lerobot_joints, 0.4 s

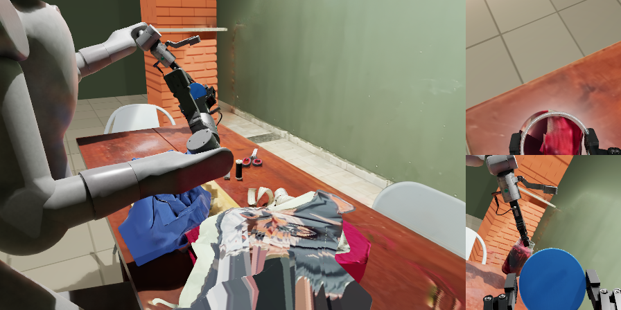R joints 12 17 -21 -90 21 -29 61, 382 48 245, 7 96 27, 84 -20 50, 61. L joints -3 59 -21 -85 -19 56 -50, 467 539 175, 68 -11 -73, -17 -99 -1, 55. Camera 225 -879 438, 25 90 -36, 96 -27 1
{"right_j1.pos": 11.9, "right_j2.pos": 17.4, "right_j3.pos": -21.3, "right_j4.pos": -90.1, "right_j5.pos": 21.4, "right_j6.pos": -29.4, "right_j7.pos": 61.3, "right_grip.pos": 87, "left_j1.pos": -3.1, "left_j2.pos": 58.6, "left_j3.pos": -21.3, "left_j4.pos": -85.2, "left_j5.pos": -18.8, "left_j6.pos": 56.3, "left_j7.pos": -50.0, "left_grip.pos": 79}

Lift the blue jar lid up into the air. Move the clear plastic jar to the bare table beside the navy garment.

{"right_j1.pos": 14.7, "right_j2.pos": 10.2, "right_j3.pos": -27.8, "right_j4.pos": -84.6, "right_j5.pos": 30.5, "right_j6.pos": -50.0, "right_j7.pos": 66.4, "right_grip.pos": 64, "left_j1.pos": -3.1, "left_j2.pos": 55.4, "left_j3.pos": -20.5, "left_j4.pos": -78.5, "left_j5.pos": -19.0, "left_j6.pos": 51.2, "left_j7.pos": -45.1, "left_grip.pos": 57}
